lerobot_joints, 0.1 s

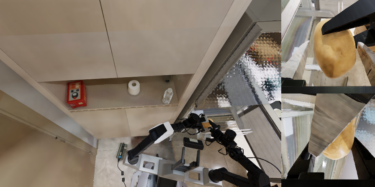R joints 25 69 -38 -14 3 -97, 303 -186 307, 81 46 -37, 30 22 93, 52. L joints -57 118 -92 -10 -9 10, 301 -170 300, 32 -88 -34, -94 -34 0, 83. Camera -123 249 1311, 50 10 -86, 19 -98 0
{"right_j1.pos": 25.2, "right_j2.pos": 69.0, "right_j3.pos": -38.3, "right_j4.pos": -14.2, "right_j5.pos": 2.8, "right_j6.pos": -97.1, "right_grip.pos": 52, "left_j1.pos": -57.0, "left_j2.pos": 118.5, "left_j3.pos": -92.2, "left_j4.pos": -10.0, "left_j5.pos": -9.2, "left_j6.pos": 10.4, "left_grip.pos": 83}

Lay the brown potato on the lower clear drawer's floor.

{"right_j1.pos": 24.8, "right_j2.pos": 69.0, "right_j3.pos": -38.5, "right_j4.pos": -14.4, "right_j5.pos": 3.2, "right_j6.pos": -97.3, "right_grip.pos": 12, "left_j1.pos": -56.4, "left_j2.pos": 113.2, "left_j3.pos": -85.5, "left_j4.pos": -10.7, "left_j5.pos": -9.7, "left_j6.pos": 10.8, "left_grip.pos": 83}
